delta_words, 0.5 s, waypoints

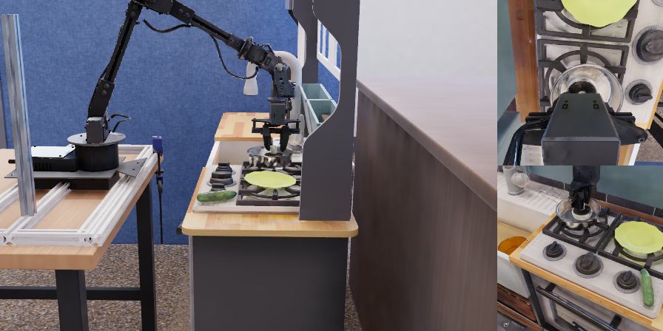R 56 280 1213, -3 100 0, -100 -3 -5, 24. Camera 342, 0 26 97, 100 0 0

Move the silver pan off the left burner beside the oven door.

R left 7 up 22 away 3 cw 4 tipright 2 open 7
